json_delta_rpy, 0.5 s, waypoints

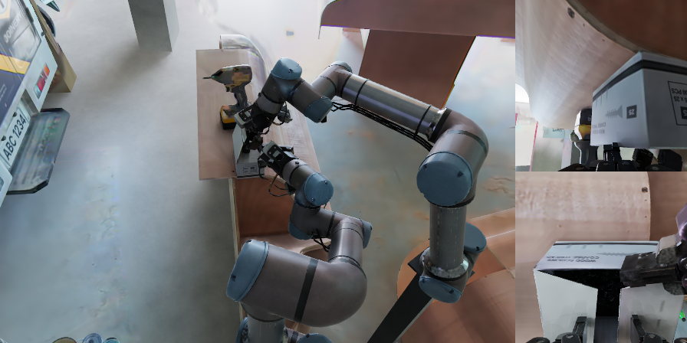R 606 110 353, 18 36 -91, -89 46 0, 42. L 559 65 352, 94 -11 -33, 11 99 -1, 0. Camera -133 596 1272, 52 -38 -77, -58 -82 1

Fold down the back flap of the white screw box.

{"right": {"position": {"x": -3.2, "y": -17.1, "z": 30.4}, "rotation": {"roll": 0.2, "pitch": -0.3, "yaw": 0.1}}, "left": {"position": {"x": 0.9, "y": 0.5, "z": 8.3}, "rotation": {"roll": 0.6, "pitch": 0.7, "yaw": -0.1}, "grip": 0.00}}
